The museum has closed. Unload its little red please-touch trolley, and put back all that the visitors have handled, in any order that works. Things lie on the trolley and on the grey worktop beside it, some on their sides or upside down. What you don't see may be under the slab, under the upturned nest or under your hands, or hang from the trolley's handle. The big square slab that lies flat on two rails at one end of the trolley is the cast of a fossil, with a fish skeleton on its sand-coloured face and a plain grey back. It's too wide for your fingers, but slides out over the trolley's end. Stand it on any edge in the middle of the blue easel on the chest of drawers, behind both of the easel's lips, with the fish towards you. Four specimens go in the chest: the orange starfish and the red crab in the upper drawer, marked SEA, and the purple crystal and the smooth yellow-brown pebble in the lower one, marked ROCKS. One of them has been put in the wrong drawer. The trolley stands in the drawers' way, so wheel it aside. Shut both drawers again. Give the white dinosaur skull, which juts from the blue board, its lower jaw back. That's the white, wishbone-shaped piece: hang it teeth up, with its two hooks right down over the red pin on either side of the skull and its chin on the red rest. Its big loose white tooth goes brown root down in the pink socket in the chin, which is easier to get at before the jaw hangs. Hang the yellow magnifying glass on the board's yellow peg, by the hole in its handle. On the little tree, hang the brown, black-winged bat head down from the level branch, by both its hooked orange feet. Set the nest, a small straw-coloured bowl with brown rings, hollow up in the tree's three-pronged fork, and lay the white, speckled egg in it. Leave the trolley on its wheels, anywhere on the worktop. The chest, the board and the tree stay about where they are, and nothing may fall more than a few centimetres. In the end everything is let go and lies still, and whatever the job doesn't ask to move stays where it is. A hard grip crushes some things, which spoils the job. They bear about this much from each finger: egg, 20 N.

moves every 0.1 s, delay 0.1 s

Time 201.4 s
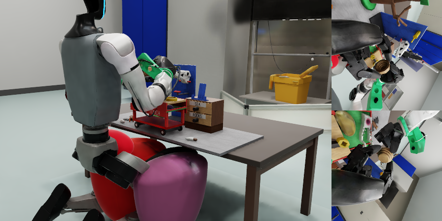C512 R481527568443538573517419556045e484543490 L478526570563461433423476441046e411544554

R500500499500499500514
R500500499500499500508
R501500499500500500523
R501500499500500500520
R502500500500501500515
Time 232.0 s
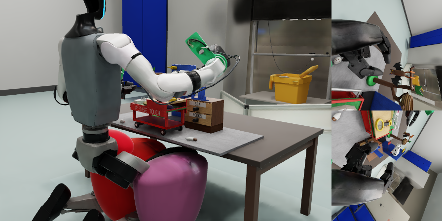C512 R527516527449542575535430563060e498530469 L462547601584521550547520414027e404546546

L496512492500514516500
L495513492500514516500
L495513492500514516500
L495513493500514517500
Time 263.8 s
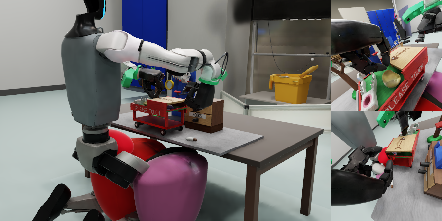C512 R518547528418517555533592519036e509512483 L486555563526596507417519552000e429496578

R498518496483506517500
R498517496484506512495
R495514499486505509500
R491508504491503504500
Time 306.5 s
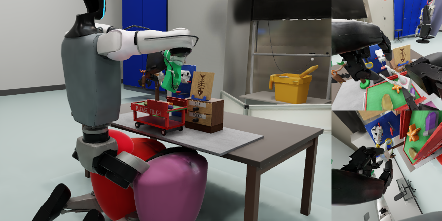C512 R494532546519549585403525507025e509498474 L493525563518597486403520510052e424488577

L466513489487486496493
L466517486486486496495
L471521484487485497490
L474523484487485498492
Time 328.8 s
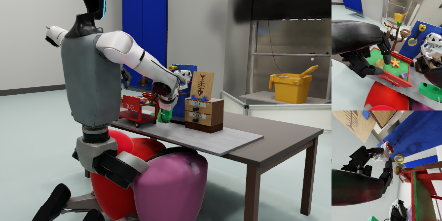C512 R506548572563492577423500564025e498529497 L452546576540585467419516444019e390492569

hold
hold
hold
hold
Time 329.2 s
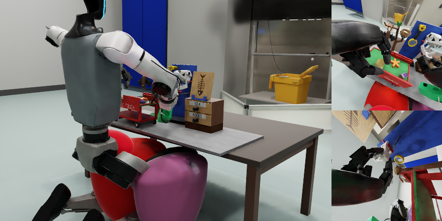C512 R506548572563492577423500564025e498529497 L452546576540585467419516444019e390492569

hold
hold
hold
hold
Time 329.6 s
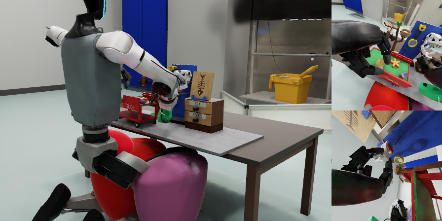C512 R506548572563492577423500564025e498529497 L452546576540585467419516444019e390492569

hold
hold
hold
hold
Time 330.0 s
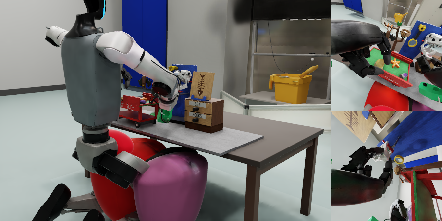C512 R506548572563492577423500564025e498529497 L452546576540585467419516444019e390492569

hold
hold
hold
hold
hold
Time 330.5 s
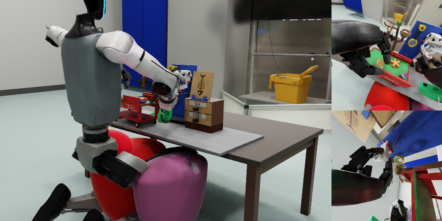C512 R506548572563492577423500564025e498529497 L452546576540585467419516444019e390492569

hold
hold
hold
hold
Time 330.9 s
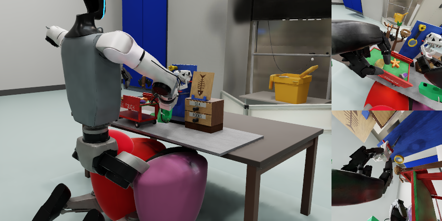C512 R506548572563492577423500564025e498529497 L452546576540585467419516444019e390492569

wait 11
R500499499
R499499498
R498499498
R498499498
R498498497
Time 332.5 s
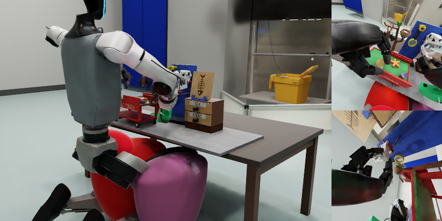C512 R505548572563493577423500564025e498529497 L452546576540585467419516444019e390492569

R498498497
R497498498
R499499499
R499499499
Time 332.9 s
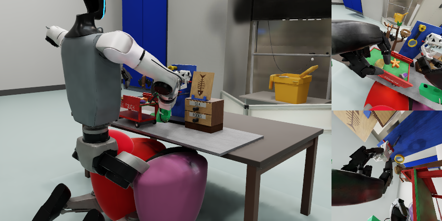C512 R505547572564493577423500564025e498529496 L452546576540585467419516444019e390492569

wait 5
R501501499501499499490
R502502500502498498490
R503502500502497498490
R504503501502498500490
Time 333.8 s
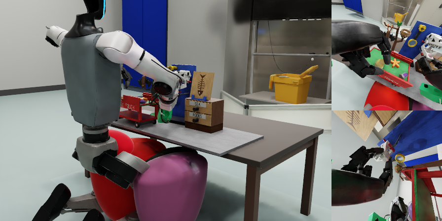C512 R505547571561489578421501562025e498529496 L452546576540585467419516444019e390492569

R505503500502498500490
R505504500502498500490
R504503500
R503502501
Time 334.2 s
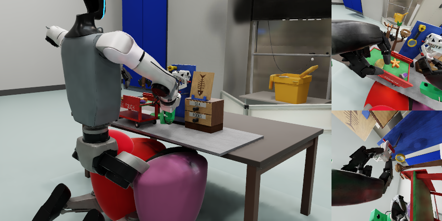C512 R506547571558486580419501558025e497531497 L452546576540585467419516444019e390492569

R503502502
R504502503
R505502503
R505501504
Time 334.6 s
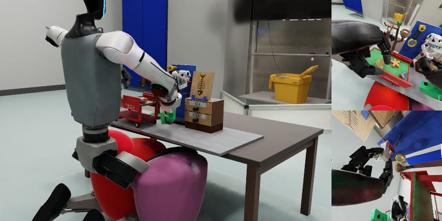C512 R506547572557485581418501558025e496531498 L452546576540585467419516444019e390492569

R505501504
R505501504
R505501504
R505501505
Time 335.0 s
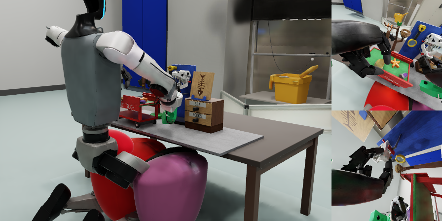C512 R507547573557485581418501558025e496531499 L452546576540585467419516444019e390492569

R504501504
R503501502
R503501501
R503501501
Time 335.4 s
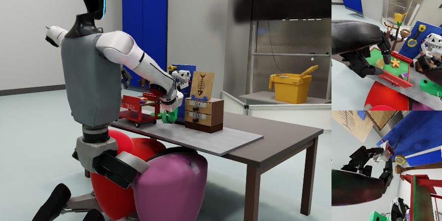C512 R508547574557485581418501558025e495531500 L452546576540585467419516444019e390492569

R503501501
R502501501
R502501501
R502501500
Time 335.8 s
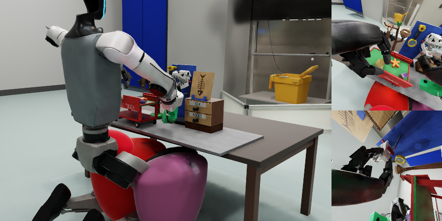C512 R508547574557485581418501558025e495531500 L452546576540585467419516444019e390492569

R502501500
R501502500
R501501499
R501501499
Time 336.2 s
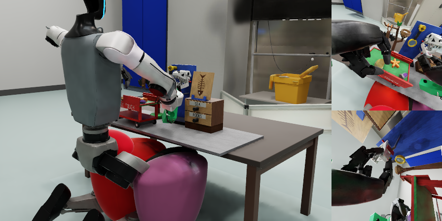C512 R508547574558486581419500558025e495531500 L452546576540585467419516444019e390492569

hold
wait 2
R500502499
R500503499
R501503499
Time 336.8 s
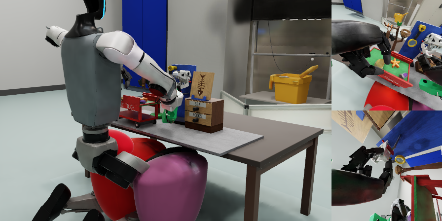C512 R508547574558486581419500558025e495531500 L452546576540585467419516444019e390492569

R501503498
R501504499
R501505499
R502505499
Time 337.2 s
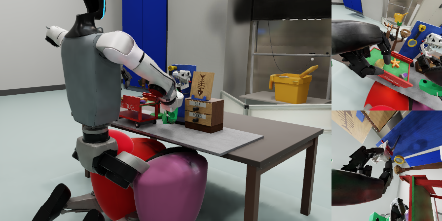C512 R508548574557486581419501558025e494531501 L452546576540585467419516444019e390492569

R502505499
R502504499
R502503499
R501502499
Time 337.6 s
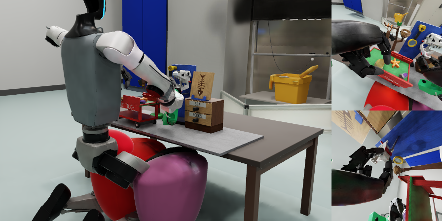C512 R508549574557486581418501558025e493532502 L452546576540585467419516444019e390492569

R501501499
R501501499
R501501499
R501501499
R501501499
hold
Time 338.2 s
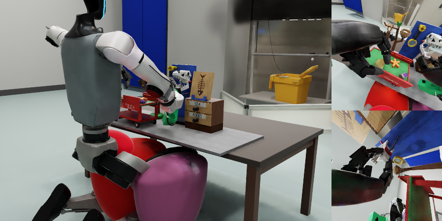C512 R508549574557486581418501558025e493532502 L452546576540585467419516444019e390492569

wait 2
R500501499500501500514
R500501499500501500507
R499501499500500500519
R499501499499500500516
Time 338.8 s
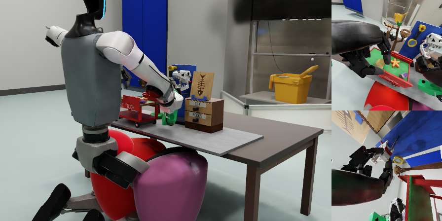C512 R508549574558486580419500558026e492532502 L452546576540585467419516444019e390492569

R500500500499500499513
R499499500500499499510
R495499493500499499508
R492499487501500499506
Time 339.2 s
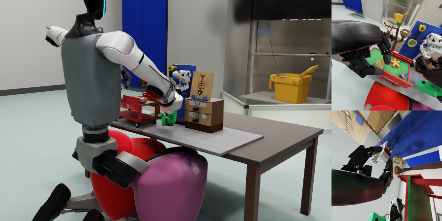C512 R508550573558487580419500559034e493532501 L452546576540585467419516444019e390492569

R488499485501499499505
R489499492501499500505
R492498493501500500505
R493499493501500500505
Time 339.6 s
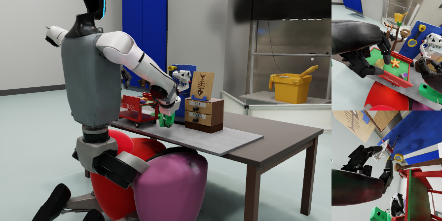C512 R505550569558486581419500558035e496532496 L452546576540585467419516444019e390492569

R494499491500500500505
R494499492500500500505
R495499492500500500505
R494499492501500500505
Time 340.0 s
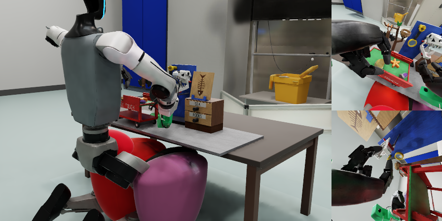C512 R503550567558487581419501558035e497532494 L452546576540585467419516444019e390492569

R496499493501500500505
R497499495501500500505
R499499498501500500505
R500499498500501501505
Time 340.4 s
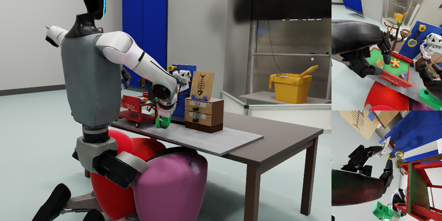C512 R501550565557486581418501558035e498532492 L452546576540585467419516444019e390492569

R501500499500501501505
R499499499500500501505
R500499500500500500505
R501499500500500500505
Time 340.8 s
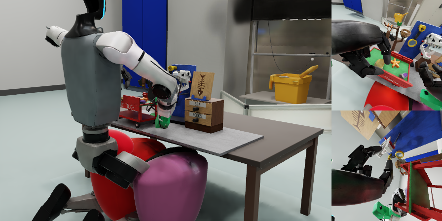C512 R501550565558487581419500558035e498532492 L452546576540585467419516444019e390492569

hold
hold
R505499504500501500481
R508498508501501500481
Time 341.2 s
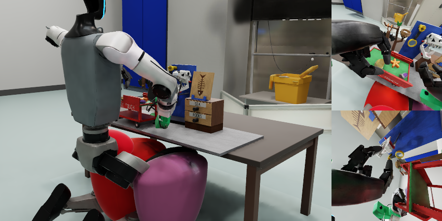C512 R501550565557487581419500558035e498532492 L452546576540585467419516444019e390492569

R508498508501501500487
R509497508501501500476
R508497507500500500479
R508497508500500500488
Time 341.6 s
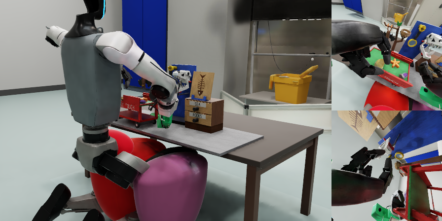C512 R503550567557486581419501558009e497532494 L452546576540585467419516444019e390492569

R507498507
R506498507
R507497507
R506496506
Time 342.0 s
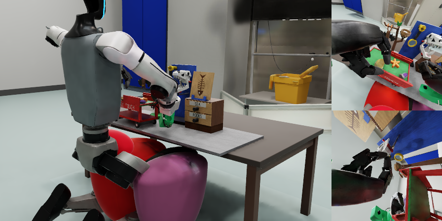C512 R505550569557487581418501558000e496532496 L452546576540585467419516444019e390492569

R505496505
R503497503
R502498502
R502498502
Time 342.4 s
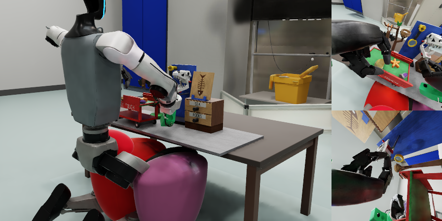C512 R506550570557487581418501558000e496532497 L452546576540585467419516444020e390492569

R501498502
R501498502
R501498501
hold
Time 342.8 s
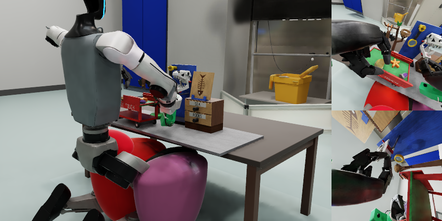C512 R506549571557486581419501558000e496532498 L452546576540585467419516444020e390492569

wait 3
R500500501
R501500501
R501500501
hold
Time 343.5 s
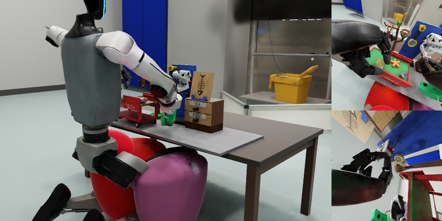C512 R506549571557486581419501558000e495532498 L452546576540585467419516444020e390492569

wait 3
R500499501
R501499501
R501500501
R501500501
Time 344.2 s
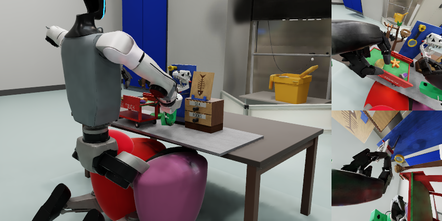C512 R507549571557486581419501558000e495532498 L452546576540585467419516444020e390492569

hold
hold
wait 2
R495502494
R490503487
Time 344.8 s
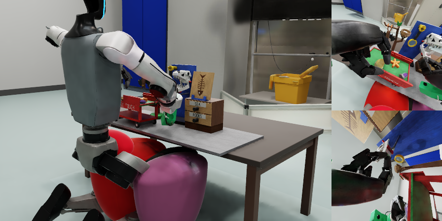C512 R507549571558486581419500558000e496531498 L452546576540585467419516444020e390492569

R491506482494501501514
R494510481488502501507
R497515483482503502507
R498517485481503502506
